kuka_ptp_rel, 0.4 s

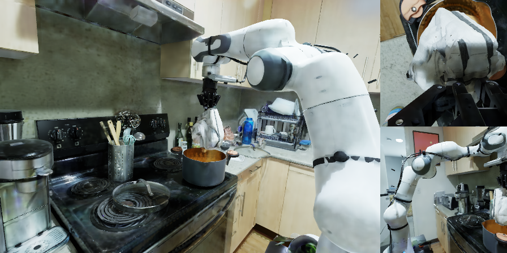R joints -16 23 -21 -64 7 86 -17, 565 -346 346, -1 1 -100, 33 95 0, 20. Camera 77 464 432, 58 -79 -17, -80 -60 6

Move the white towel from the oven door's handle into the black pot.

PTP_REL {A1 1.02, A2 -1.89, A3 -0.07, A4 -6.20, A5 -0.64, A6 4.29, A7 0.18}
GRIP(0.0)
